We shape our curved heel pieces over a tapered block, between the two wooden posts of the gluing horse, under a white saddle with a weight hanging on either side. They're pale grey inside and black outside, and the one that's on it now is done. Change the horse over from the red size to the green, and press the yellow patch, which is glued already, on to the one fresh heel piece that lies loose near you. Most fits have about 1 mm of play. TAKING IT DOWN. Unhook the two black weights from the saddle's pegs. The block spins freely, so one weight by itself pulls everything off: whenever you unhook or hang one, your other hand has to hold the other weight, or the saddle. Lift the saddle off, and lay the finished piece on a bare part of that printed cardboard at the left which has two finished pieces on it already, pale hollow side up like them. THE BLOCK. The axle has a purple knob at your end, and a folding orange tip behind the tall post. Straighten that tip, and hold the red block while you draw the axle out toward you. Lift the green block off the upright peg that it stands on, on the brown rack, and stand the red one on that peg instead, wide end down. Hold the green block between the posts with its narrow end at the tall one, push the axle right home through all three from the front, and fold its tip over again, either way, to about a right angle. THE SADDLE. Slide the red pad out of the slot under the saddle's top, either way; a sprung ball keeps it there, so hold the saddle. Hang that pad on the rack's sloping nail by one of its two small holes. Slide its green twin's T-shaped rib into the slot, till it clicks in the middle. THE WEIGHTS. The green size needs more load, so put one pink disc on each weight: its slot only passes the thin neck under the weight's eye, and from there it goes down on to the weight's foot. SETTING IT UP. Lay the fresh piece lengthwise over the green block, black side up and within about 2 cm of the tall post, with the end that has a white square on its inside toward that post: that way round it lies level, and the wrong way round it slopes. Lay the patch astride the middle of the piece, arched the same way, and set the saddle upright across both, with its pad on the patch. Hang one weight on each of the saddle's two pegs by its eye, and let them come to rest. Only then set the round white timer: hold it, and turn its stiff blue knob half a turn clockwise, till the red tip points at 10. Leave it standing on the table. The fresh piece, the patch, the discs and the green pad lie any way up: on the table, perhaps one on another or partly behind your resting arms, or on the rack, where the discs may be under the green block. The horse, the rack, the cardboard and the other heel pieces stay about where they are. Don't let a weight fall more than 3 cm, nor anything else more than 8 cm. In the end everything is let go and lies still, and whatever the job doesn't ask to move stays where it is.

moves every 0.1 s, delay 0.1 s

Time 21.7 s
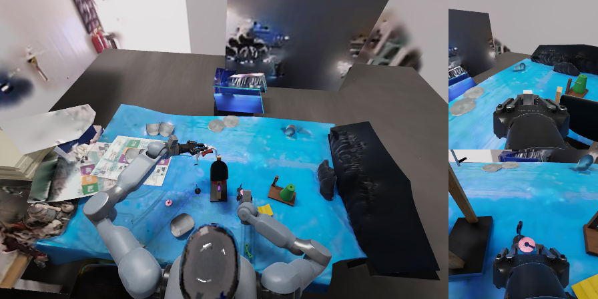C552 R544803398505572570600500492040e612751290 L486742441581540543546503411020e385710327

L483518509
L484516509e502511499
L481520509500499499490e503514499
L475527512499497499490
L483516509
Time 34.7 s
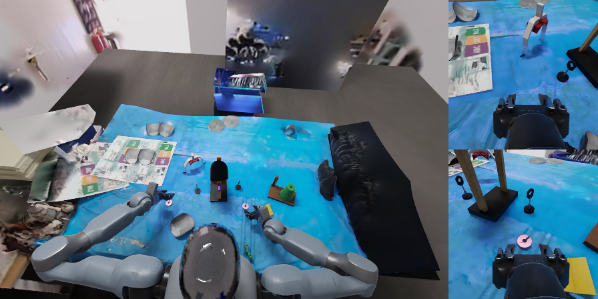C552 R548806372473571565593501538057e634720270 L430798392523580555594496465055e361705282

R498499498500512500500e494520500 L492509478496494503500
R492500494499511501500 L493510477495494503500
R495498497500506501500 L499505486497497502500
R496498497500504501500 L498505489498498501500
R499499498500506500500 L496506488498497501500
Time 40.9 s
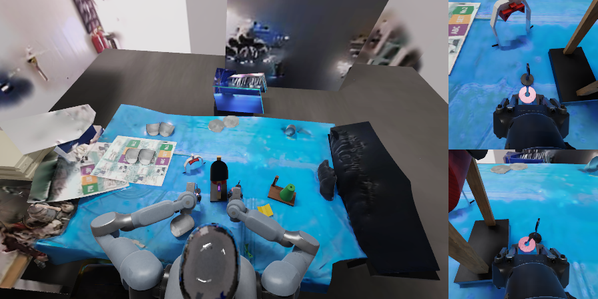C552 R531803402505571570600500493040e603753301 L468803391503587549600501492040e384732316

R504500505 L503499508
R504500505e503494504 L503500507
R504500505e503493505 L502500507
R504500505 L502499507e501492506
R503501503 L503499506e501491507
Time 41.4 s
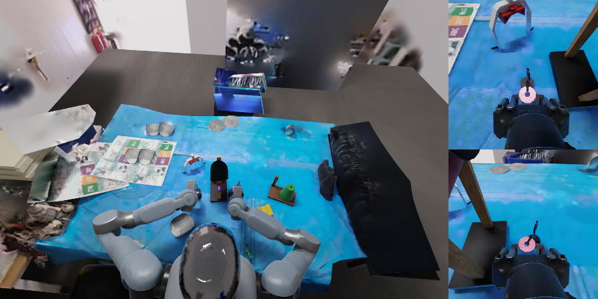C552 R532803404505571570600500493040e604751302 L469804394503587549600501492040e385731318

R502501502 L502497505
L502498502
L502498501
L502498501
L502498501
L501498501
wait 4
R503500503500500500504 L500499505500500499504
R506500507 L501500509
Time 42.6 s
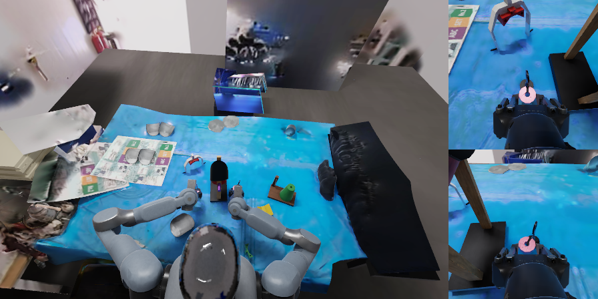C552 R532803405505571570600501493040e604751302 L470804395504587550600500492040e385729320

R508500509 L499500511
R507499509 L500499511
R506499509 L500499512
R506499509 L500499512e504493508
R507499509 L500500511e503492508
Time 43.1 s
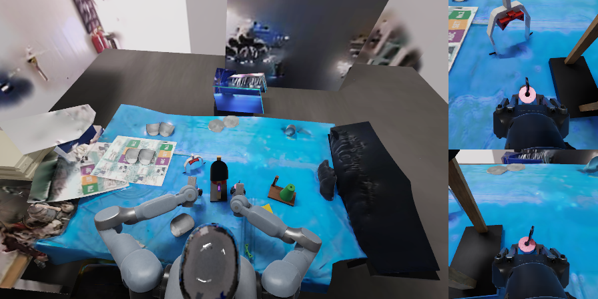C552 R535803409505571570600501493040e605749303 L470803401504587549600500492040e387729322

R507499509 L499500511
R505502507e502493505 L500503508
R504504505e502493505 L499505506
R502507502 L499508502
R501508500 L499510501
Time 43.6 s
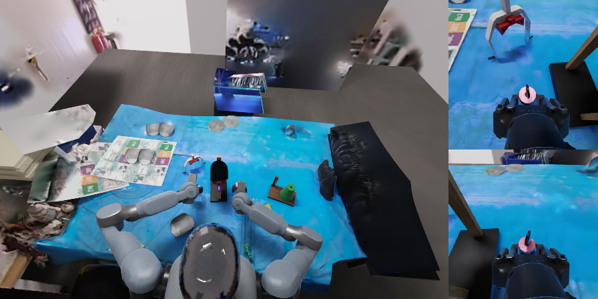C552 R538805412505571570600501492040e606747304 L470804405504586550600500492040e388727324

R500509500 L500511499e502498503
R500509499 L499510499e501497503
R500507499 L498506500
R500506499 L499505501
R499507499 L499506500
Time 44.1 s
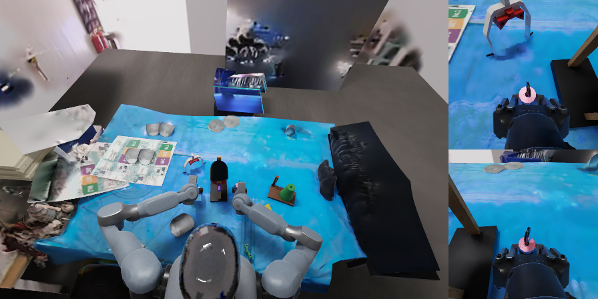C552 R538807412505571570600501492040e605748304 L470808404504587550600500492040e388727325

R499508499 L499507500
R499507499 L499508499
R499504499 L499505499
R499502499 L499503499
R499501499 L499502500
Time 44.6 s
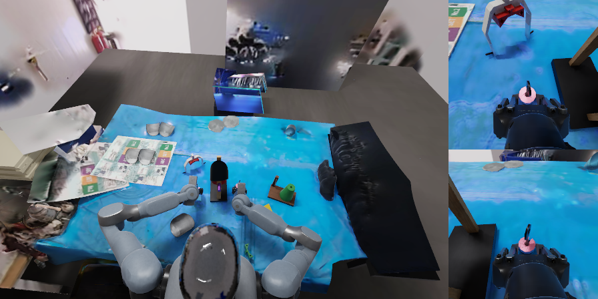C552 R538810412505571570600501492040e605748304 L470810404504587550600500492040e389728325

hold
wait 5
R500501500500500500519 L500500499500500500518
R500501500500500500519 L500500500500500500518
R500501500499500500515 L500500500500500500515
R500501500499500500505 L500500499500500500505
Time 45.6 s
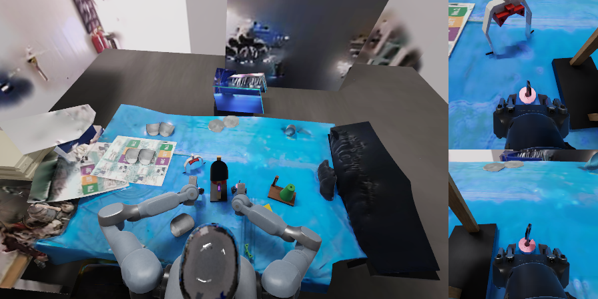C552 R538810412505571570600501492057e605748304 L470810404504587550600500492056e389728325

hold
hold
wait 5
R499488489 L499486492
R499477478 L499472484
R495471472 L501461483
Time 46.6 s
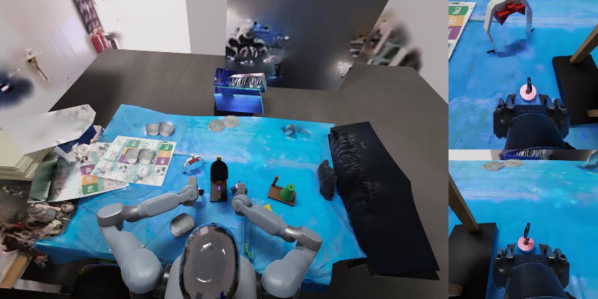C552 R538806408506572569600500492057e607747302 L469806400503587549600501493057e386726323

R495472471 L503460483
R505477473503499501535 L504466484501500494500
R516481475506500502535 L507470485501499489500
R516490479504500502526 L504479490501499491500
R518494484505500502508 L506487494500499490460
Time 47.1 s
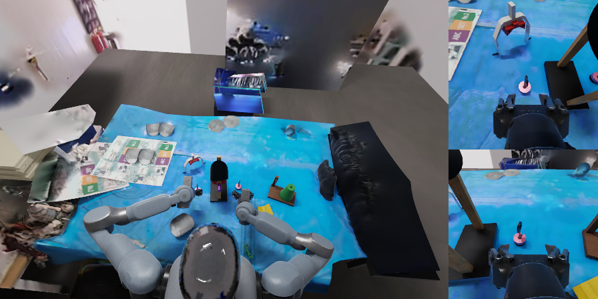C552 R543796396505569573600502492091e616743293 L470791393511586550599491494057e379721317

R527496488508500503500e523490463 L507492495500499488460
R533501486508501502500e525487458 L504492497501498488464
R533502485508501502500 L505493495500498487483
R532500486508500503500 L506492495500498487493
R534501485507501503500 L505492496500498488500
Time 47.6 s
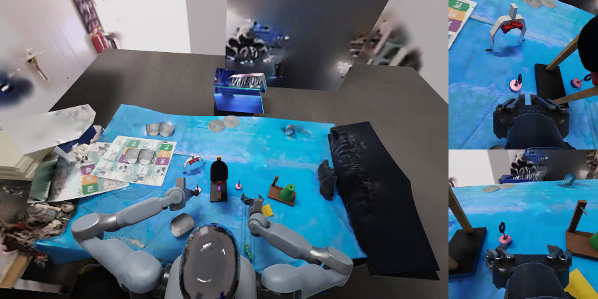C552 R559794391503557582599508491092e627735277 L473788391528582550595469497013e373719308

R533501485508501502500 L506493496500498487500
R532501486508500502500 L505493496501498487500
R533503485507500502500 L504493496501498487500
R535503487507500501500e509478475 L505493495500499487500
R536504488507500501500e507479478 L504493496500498487500
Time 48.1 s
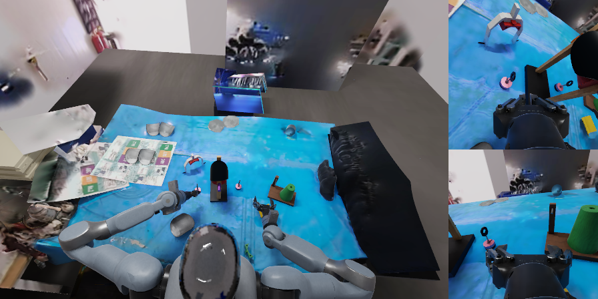C552 R575793385501544590599513492092e634722263 L477784388545573552585447499012e368716299

R537503490507500501500 L504493497500498488500
R538502493506499499500 L505493496500498488500e495500484
R539502496506498497500 L505492496500498487500e495500484
R538503497506497497500 L504494495500498487500
R538504499505496496500 L503494497500498488500
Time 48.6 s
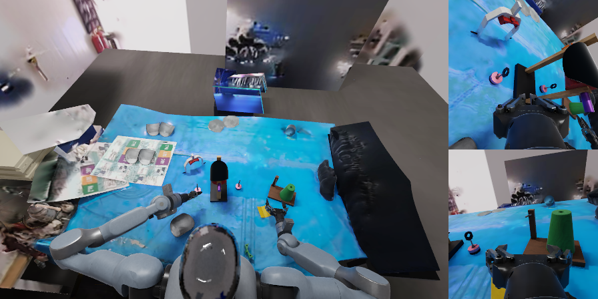C552 R593793383498531595599514497092e637713257 L479781386559560553571429502012e365715291

R539503502505495494500 L504494497500498488500
R539502504505495494500 L503494497501498488500
R539503504504495494500 L503494497500498487500
R540503505504495494500 L503496496499498487500
R540502505505495494500e499505494 L502496497500498488500
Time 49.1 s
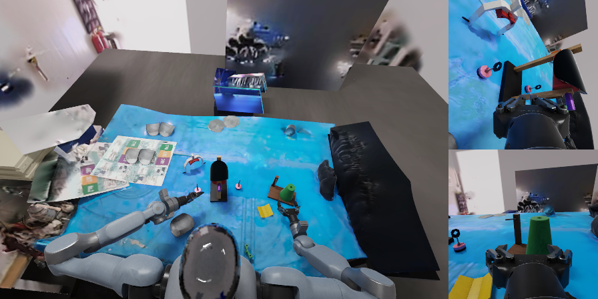C552 R610793385491524597600505508092e637709255 L483776384570545555552415503012e363714287

R526501503503498496500e499506494 L503494497500498485500
R512503499 L504491497500497482500
R499502499 L504491498499497482500
R498501499 L506490498499498482500
L506488499500499481500
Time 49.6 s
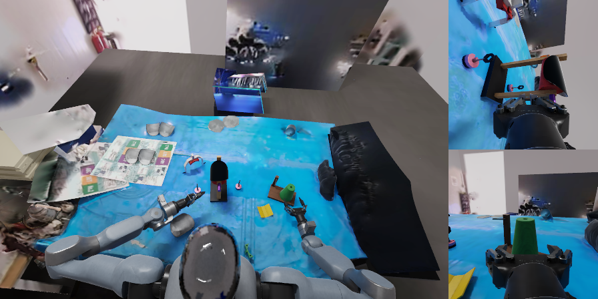C552 R617793386490521597600501510092e637710254 L486770382578521558523403504012e364716285

L506489499500499481500
L505488501500499482500e506522499
L506486501500500481500e507524499
L505483504500500481500
L505483505500500481500
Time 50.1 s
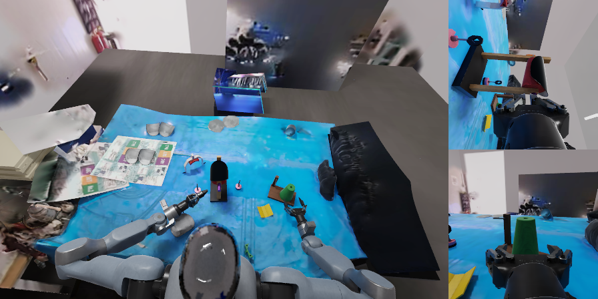C552 R617793385490521597599501510092e637710254 L490762381581493558488401504012e366725286

L504483505501499483500
Re499504495 L503487504500499486500
Re499504494 L503489504500500488500
L501493504500500493500e506515497
L500495504500500495500e506514496
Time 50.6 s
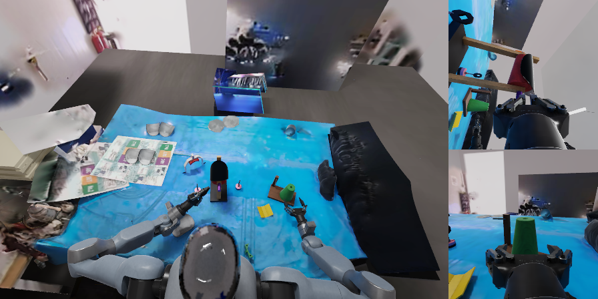C552 R617794385490521597600501510092e637711253 L492756382577474558465406504012e371734288

L500494503501500494500
L501493502501500493500
L501495502500499494500
L501494503500499495500
L501494502500500495500
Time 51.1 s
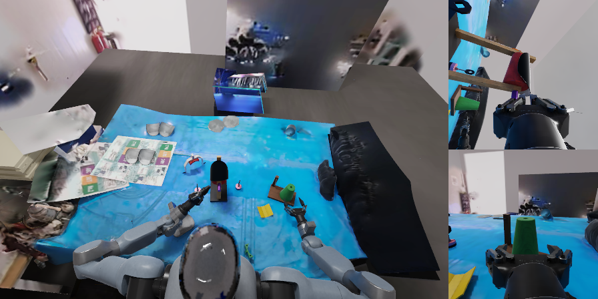C552 R617793385490521597600501510092e637711253 L493753382574467558456410504012e373739287

L499494503500500495500
Re499504495 L499497503e504508496
Re499504495 L499499502e503506496
hold
hold
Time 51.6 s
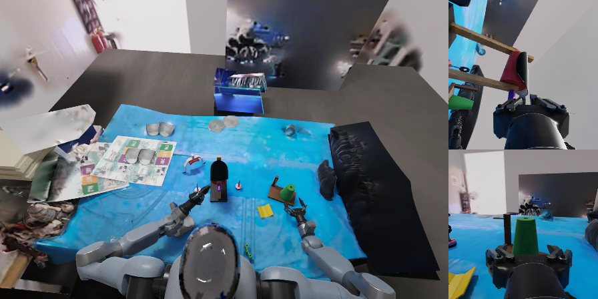C552 R616794385490521597599501510092e637712252 L493752383572463558453412504012e375742287

L499499502
hold
hold
hold
hold
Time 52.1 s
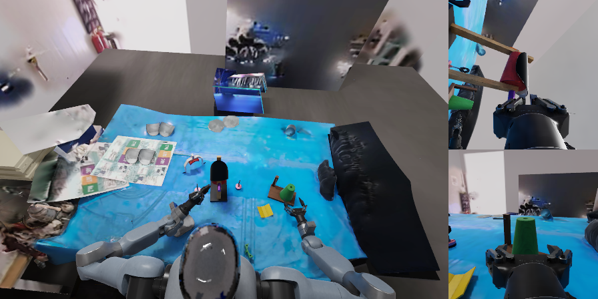C552 R617793385490521597600501510092e637713252 L493752383572463558453412504012e375742287

hold
R498501510 L505497505
R496502519 L509494509499500500500
R498500522 L510492510
R500500519 L509493509500501500500
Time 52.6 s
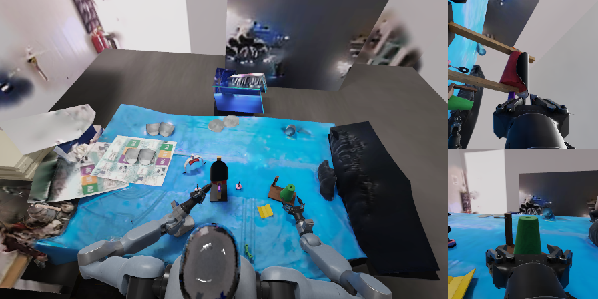C552 R615794391490522597599501510092e636717252 L496750386573464559453412505012e376744288

R501500512 L506496505
R501500511 L504497505e504508496
R502501511e496514498 L505498504e505510495
R501500511e495514498 L504498504
R503500505 L502500502
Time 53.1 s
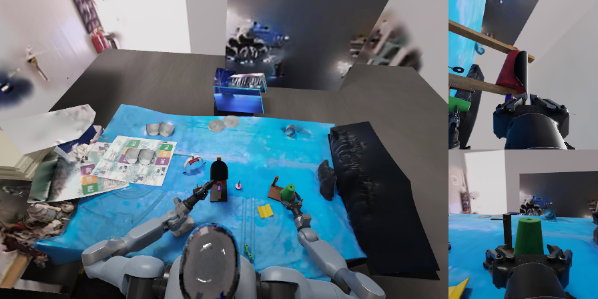C552 R614795397490521597599501510092e634723253 L499748389573464558453412505012e378747289

R502501504 L502500502
R502501506 L503498502
R501500507 L503498503e504507496
R502500506 L503498503e504508495
R501500506 L502500502
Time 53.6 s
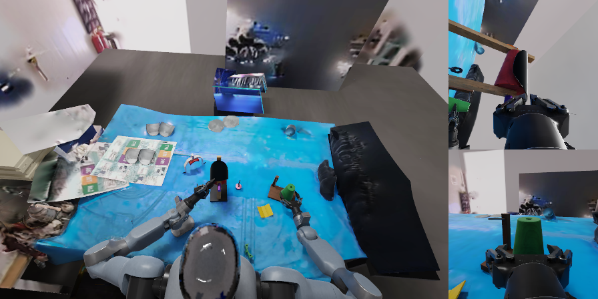C552 R614796399490521597599501510092e633726254 L500747390573464558453412505012e380748289

R502500505 L502500501
R501499504500500499463 L501500501499500501488
R502500502500500499463 L500500500500499500488
R502499501500500500472 L499499500500499500493e501503497
R500500500500500500486
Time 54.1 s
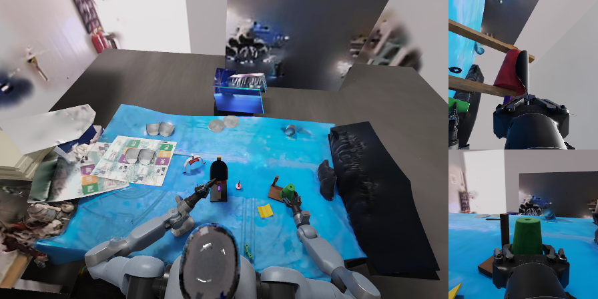C552 R614796400490522597599501510070e633727254 L501747390573464558453412505004e380749288

R500500500500500500486
R500500500500500500486
hold
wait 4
R500494500 L499489498
R500489500 L499477496
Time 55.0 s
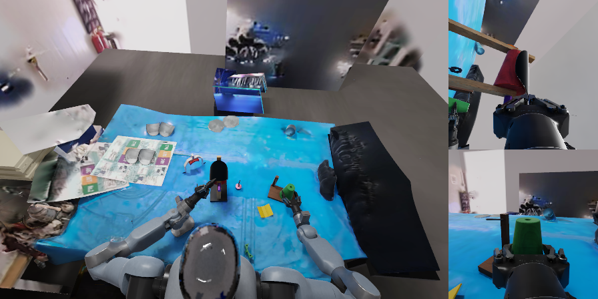C552 R614796400490522597599501510070e633726254 L500747390573465559453412506004e380749287

R500486500 L500466492
R499486501 L503460488e494495490
R499487502 L503458486e495497488
R499490502 L502471490
R500487502 L500476492506500505496
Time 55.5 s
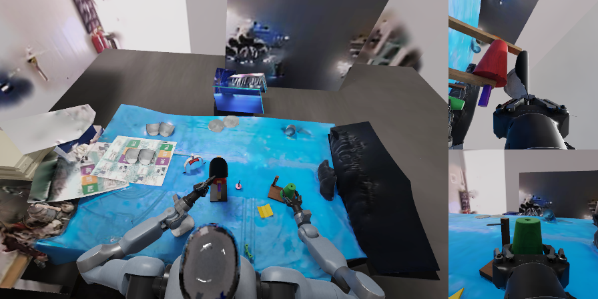C552 R614792400490523597599500510070e634722254 L500731386573465559453412505004e376745284

R500484501 L497477493510499512496
R499481502 L495478496512499515496
R499482502 L496486499512500515496e492487497
R500479502 L495493501512499515496e494490497
R500476502 L494494501512499515496
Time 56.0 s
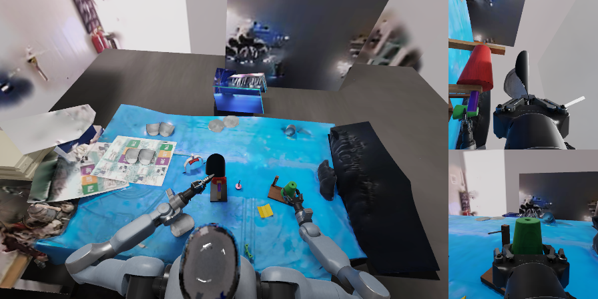C552 R614785400490523597599501510070e636716253 L498727385580475555478403488004e371736283

R499470501499499498490 L495495501512499515496
R498467501497498497490 L495493502512499515496
R497474501494495494490 L494495502511499516496
R495486501491492492490 L492495502512499516496
R496490501489492492490 L491497503512499516496
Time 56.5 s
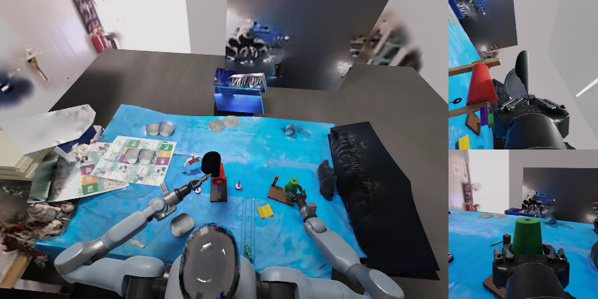C552 R614777398486534593598495517070e638704253 L494727386584488553507406468004e366727283

R497489502489492492490 L491500503511498516496
R497488502490491491490 L490501504510498516496
R497489501491492491490 L489503504510499516496
R499489501491492491490 L487505506509499517496e496488496
R498490500491491491490 L486507507509499517496e497489495
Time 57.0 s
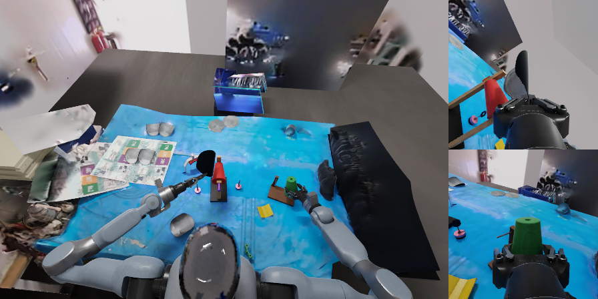C552 R611776397479557580593485535070e638699254 L488731389583505556536419453004e363718281

R499490499492491490490 L484510507509499517496
R499492497492491490490 L483513507508498517496
R498493496492490491490 L481514509507497517496
R498493495493490491490 L481516509507498517496
R498494493494490490490 L480518509507499518496
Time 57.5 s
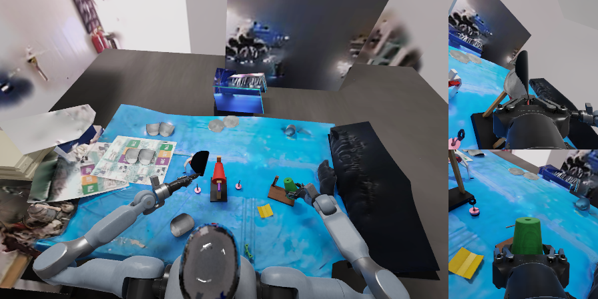C552 R610776392478574564581478554070e638703255 L478738393576522561560442445004e362712279

R497495491495490490490 L478521510506498518496
R496498489495489490490 L476521511506497518496
R495500488494488490490 L477522511506497518496
R495501487494488490490 L477522511506497518496
R495501487495488490490 L476522510506497518496
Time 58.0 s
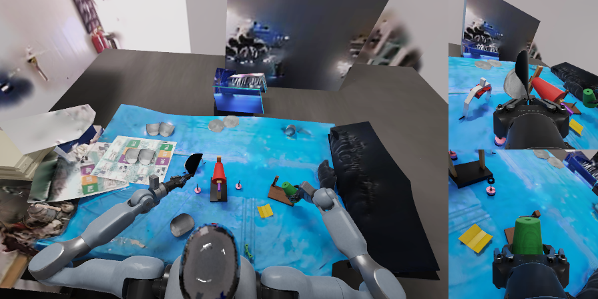C552 R608777385481584550563471572070e638706258 L466750399563538568578472444004e361709278

R495503486495488490490 L475522510505498518496
R495504486495488490490 L475522510505498518496e501506500
R496501493498493494490 L485512507503499510496
R495501492498493494490 L486513506502499509496
R497505488496490491490 L478517509504498515496
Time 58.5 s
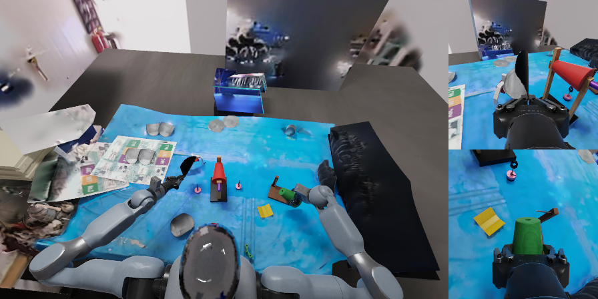C552 R607780378487591540545470584070e638707260 L455760403549547573584498445004e361710278

R495503491498492494490 L484513507503498511496
R495503492498493494490 L485513506503499510496
R498506487497490491490 L477516509504499514496
R496504490498492494490 L481515506502499511496
R495504490498493494490 L481513506502498510496
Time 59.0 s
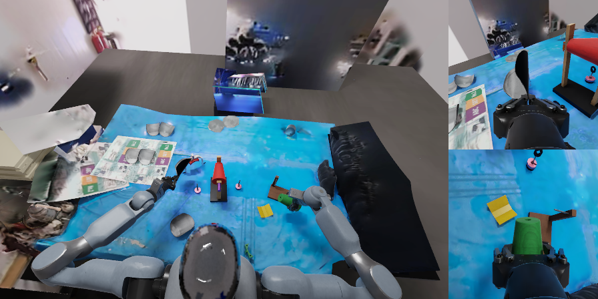C552 R605784372493594533528470591070e638708261 L444768407536552577583520448004e361712279

R498506488497491492490 L475516508503498514496
R495506490497492494490 L481515506502499511496
R495506490497492494490 L480514506502499511496
R496507488497490492490 L474515508503498514496
R495506489498492494490 L477514506502498512496
